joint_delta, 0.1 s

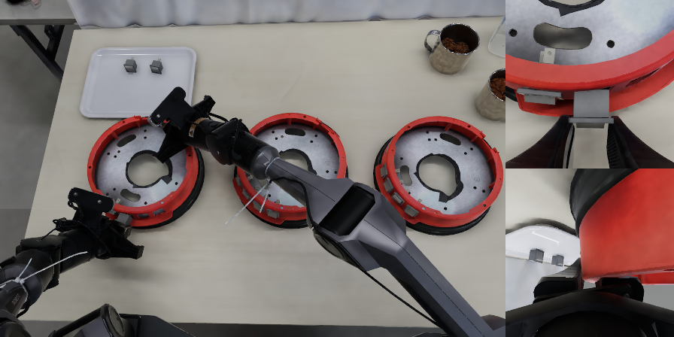R joints 51 153 -128 17 15 -19, 421 256 67, 45 68 -58, -84 55 0, 13. L joints 31 73 -11 -59 25 101, 196 322 59, 46 -13 -88, -28 -96 0, 24. Camera 0 1 853, 38 8 -92, 6 -100 -7

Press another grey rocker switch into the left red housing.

R506511501492513504487 L480505495487486495493
